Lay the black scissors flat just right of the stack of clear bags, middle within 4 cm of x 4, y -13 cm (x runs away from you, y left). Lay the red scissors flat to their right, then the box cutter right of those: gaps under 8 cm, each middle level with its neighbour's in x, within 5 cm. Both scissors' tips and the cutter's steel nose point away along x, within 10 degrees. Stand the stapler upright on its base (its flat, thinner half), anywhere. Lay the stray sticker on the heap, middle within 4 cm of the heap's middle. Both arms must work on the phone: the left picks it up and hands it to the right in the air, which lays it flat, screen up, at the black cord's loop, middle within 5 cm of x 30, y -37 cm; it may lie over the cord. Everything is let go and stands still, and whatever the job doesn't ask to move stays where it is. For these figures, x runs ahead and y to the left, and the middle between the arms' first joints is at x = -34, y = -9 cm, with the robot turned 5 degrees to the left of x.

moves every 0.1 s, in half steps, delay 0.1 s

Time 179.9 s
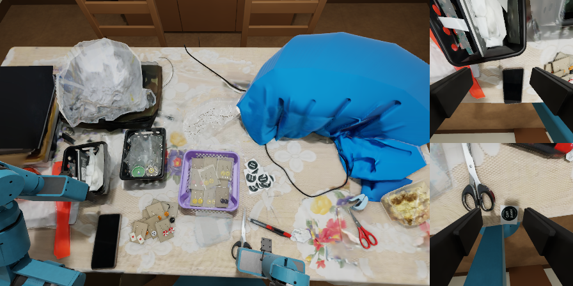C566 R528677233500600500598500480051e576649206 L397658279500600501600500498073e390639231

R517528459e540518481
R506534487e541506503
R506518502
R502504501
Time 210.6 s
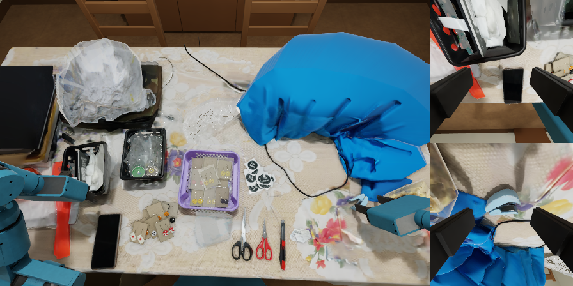C566 R614677276489593535404500470071e638648189 L397658279500600501600500498073e390639231

hold
R498516506500496500500
R496532511500492500500
R497536510500494500500
R498534508500496500500
R499526504
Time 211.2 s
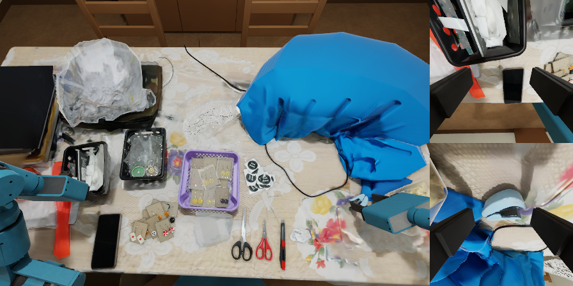C566 R614684278488593535406500466071e638649188 L397658279500600501600500498073e390639231

R497518501
R497514501
R499514502
R499508502500500500480
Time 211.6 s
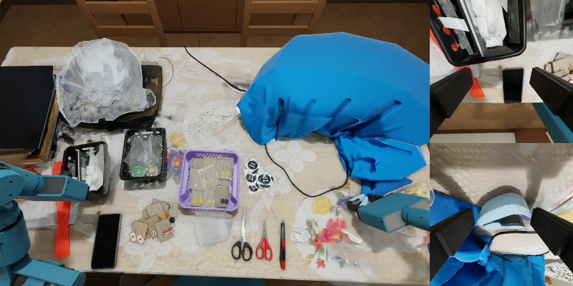C566 R613687279488593535406500466071e637650187 L397658279500600501600500498073e390639231

R500502500500500500480
R500500500500500500490
R500500500500500500493
R500500500500500500493
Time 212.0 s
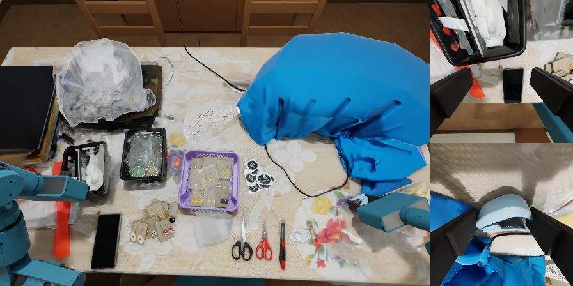C566 R613688279488593535406500466059e637649188 L397658279500600501600500498073e390639231

R500500500500500500493
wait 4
R500478500
R498456499
R475446500490476486490
R453446502478454472490
R439462508474444464490
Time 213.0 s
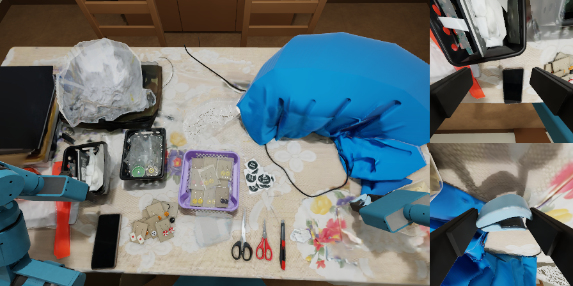C566 R609679277493597524414506450058e635644199 L397658279500600501600500498073e390639231

R431482505470438461490
R427492504469436461490e419452602
R429492505469436461490e406456592
R425492503471436459490
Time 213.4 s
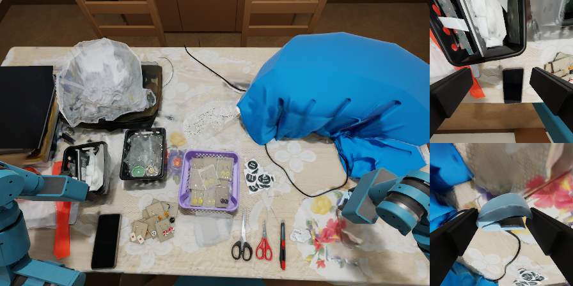C566 R595677277516599502450510414058e621634220 L397658279500600501600500498073e390639231

R425492503474436458490
R425492503486436453490
R425492505497436451490
R425494503508436450490e410508500
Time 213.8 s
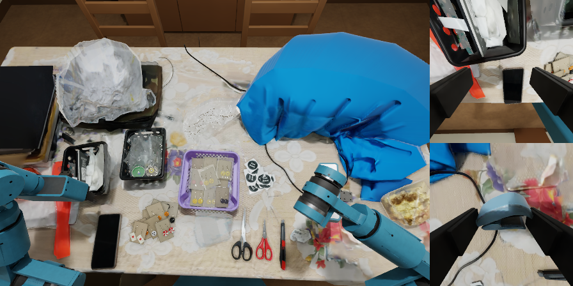C566 R580675278548588505499507400058e602628230 L397658279500600501600500498073e390639231

R427492506516436450490e422520488
R426498502517436453490
R426496502520434452490
R430498501519438454490
